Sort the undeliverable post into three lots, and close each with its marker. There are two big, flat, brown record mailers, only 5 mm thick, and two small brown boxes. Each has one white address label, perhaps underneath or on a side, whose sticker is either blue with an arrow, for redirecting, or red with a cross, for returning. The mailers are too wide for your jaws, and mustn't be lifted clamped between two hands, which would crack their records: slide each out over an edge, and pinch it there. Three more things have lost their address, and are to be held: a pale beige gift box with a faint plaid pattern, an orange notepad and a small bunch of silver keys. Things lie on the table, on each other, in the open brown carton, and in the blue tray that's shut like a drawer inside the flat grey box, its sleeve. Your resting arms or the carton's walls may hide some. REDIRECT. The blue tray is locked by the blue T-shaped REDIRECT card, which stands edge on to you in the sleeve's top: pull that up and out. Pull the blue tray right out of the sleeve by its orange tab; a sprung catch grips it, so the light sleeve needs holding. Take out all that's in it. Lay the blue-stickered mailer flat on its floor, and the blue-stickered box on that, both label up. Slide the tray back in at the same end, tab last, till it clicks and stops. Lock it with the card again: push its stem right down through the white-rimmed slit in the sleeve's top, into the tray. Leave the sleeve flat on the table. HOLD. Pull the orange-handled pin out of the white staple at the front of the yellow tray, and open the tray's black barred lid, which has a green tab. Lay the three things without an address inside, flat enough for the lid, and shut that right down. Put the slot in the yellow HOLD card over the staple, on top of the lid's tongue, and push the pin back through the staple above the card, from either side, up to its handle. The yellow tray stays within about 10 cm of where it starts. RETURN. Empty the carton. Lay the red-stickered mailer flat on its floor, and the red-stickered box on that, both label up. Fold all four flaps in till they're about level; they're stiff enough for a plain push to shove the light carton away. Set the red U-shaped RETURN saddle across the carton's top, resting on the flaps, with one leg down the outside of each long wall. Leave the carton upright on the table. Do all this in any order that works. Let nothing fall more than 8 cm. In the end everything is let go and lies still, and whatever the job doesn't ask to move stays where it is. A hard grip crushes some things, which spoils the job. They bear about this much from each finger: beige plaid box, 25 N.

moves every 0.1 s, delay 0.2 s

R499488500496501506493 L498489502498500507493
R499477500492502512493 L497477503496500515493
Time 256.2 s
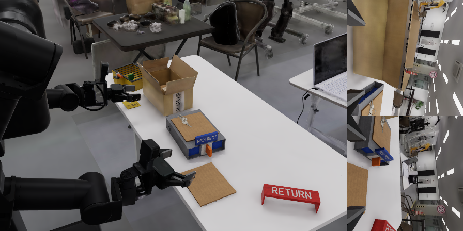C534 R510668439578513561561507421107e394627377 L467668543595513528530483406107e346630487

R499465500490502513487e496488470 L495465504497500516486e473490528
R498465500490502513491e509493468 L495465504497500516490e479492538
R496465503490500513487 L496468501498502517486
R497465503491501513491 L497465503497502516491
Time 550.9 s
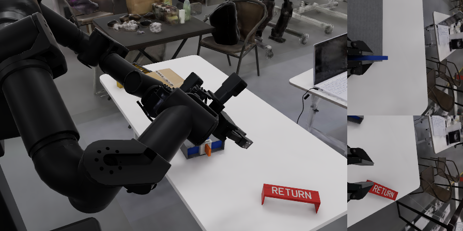C534 R549642429573566516524498403032e468597346 L527662475572564527535500406009e428612519

R503495494502508499500
R503495495502507499500
R501498496500504499500
hold
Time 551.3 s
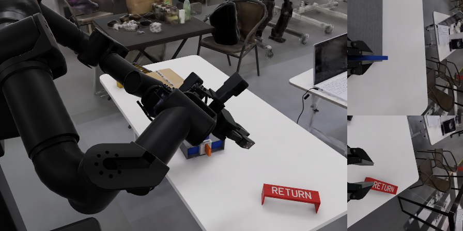C534 R550640427576565510513500401032e467599347 L527662475572564527535500406009e428612519

hold
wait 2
L502501499
L503502498
L503502498
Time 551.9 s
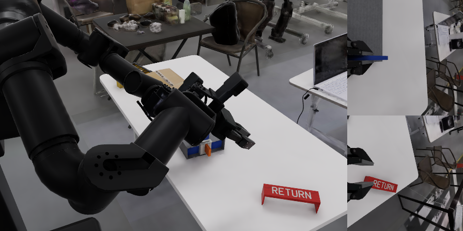C534 R550640427576564509512499401032e467600347 L527662475572564527535500407009e428612519

L501502498
L501504499
L501507498
L500508498
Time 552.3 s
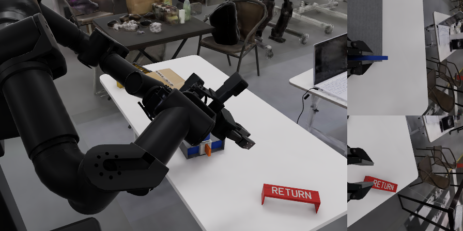C534 R550640427576564509512499401032e467600347 L528663475572564527536500407009e429612518

L499506497
L498505498
L497505498
L497505498
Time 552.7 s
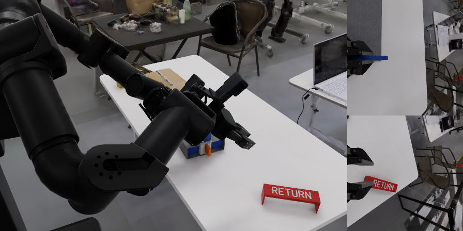C534 R550640427576564509512499401032e467600347 L528664475572563528536500407009e429613517

L497505498
L497505498
L497505498
L498504498
L498504498
L497505498
L497505498
L497505498
L497505498
L497505498
L497500499
L498494499
L498493501
L500492505
L502493505
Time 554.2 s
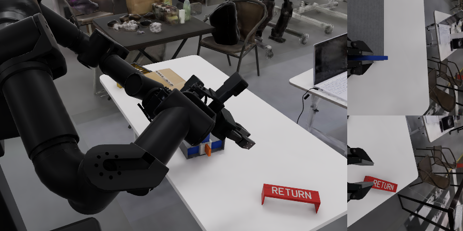C534 R550640426576564509512499401032e467600347 L527664474571565527535501406009e428613518

L503495503
L503495502
L503495502
L503496502
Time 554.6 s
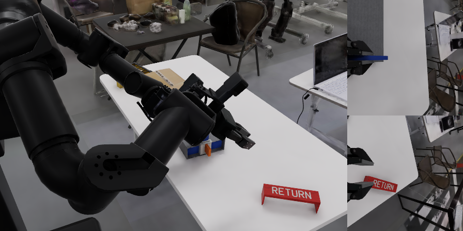C534 R550640426576564509512499401032e467600347 L527663475571565527535501406009e428612519

L502496502
L502497501
L501498501
hold
hold
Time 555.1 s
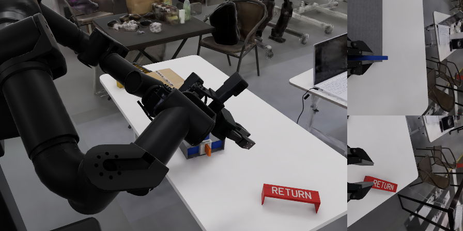C534 R550640426576564509512499401032e467600347 L527662475572564527535500406009e428612519

hold
L501500498
L502501497
L502502497
L501503498
L500505498
L500507498
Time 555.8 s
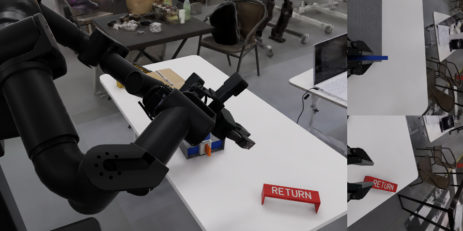C534 R550640426576564509512499401032e467600347 L528663475572564528536500407009e429612518

L499509497
L498507498
L498505498
L497505498
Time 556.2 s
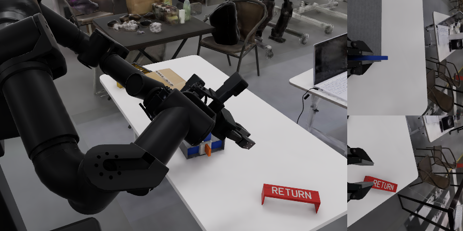C534 R550640426576564509512499401032e467600347 L529664476572564528536500407009e429612518

L497505498
L497505498
L497505498
L497505498
L497505498
L498505498
L498505498
L497505498
L497505498
L497505498
L497505498
L497500498
L497495498
L497493501
L500493505
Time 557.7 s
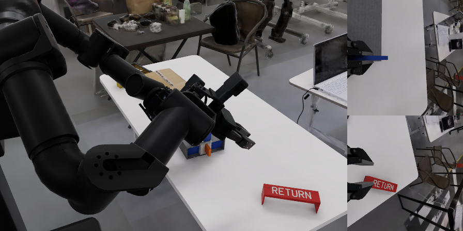C534 R550640426576564509512499401032e467600347 L528664475572564527535500406009e429613518

L501494505
L502495502
L502496501
L502497501
